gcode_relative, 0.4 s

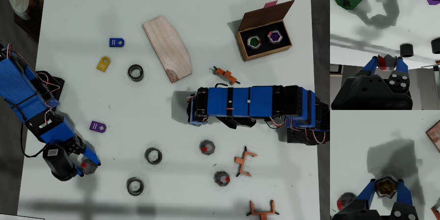R -1 -64 38, -1 -1 -100, 99 -16 -1, 35. L -162 176 74, -59 -47 -65, 62 -78 0, 37. Camera -118 1 722, 16 2 -99, 12 -99 0

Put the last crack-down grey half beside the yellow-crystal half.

T1 G91 G1 X-0.7 Y-0.3 Z-0.3 A-0.2 B-0.3 C-35.6 S0.0
T2 G91 G1 X0.0 Y0.0 Z0.0 A0.0 B0.0 C0.0 S0.0
